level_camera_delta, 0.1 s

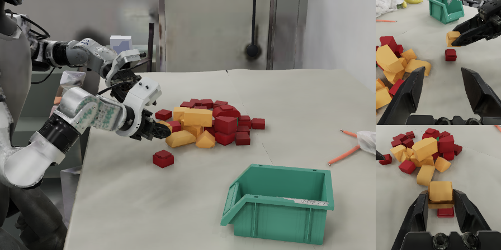R -58 443 1006, 60 50 63, 69 8 -72, 31. L -100 422 1106, 59 38 -71, -76 -2 -64, 51. Camera 516, 0 39 92, 100 0 0

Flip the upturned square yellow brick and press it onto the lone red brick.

R503515493493504496469 L502498505500498500500
